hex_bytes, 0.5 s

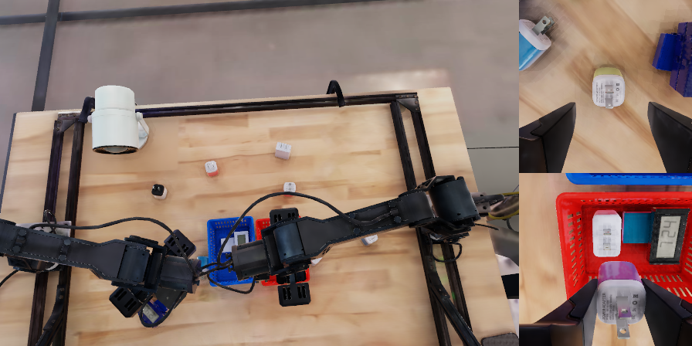R 59 838 100, 2 100 1, -10 -1 99, 29. L -218 866 69, -2 100 -1, -67 -2 -75, 50. Camera 942, 0 94 33, 100 0 0

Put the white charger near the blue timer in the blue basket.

7687FD959800800800FFF8047F093780080080060D
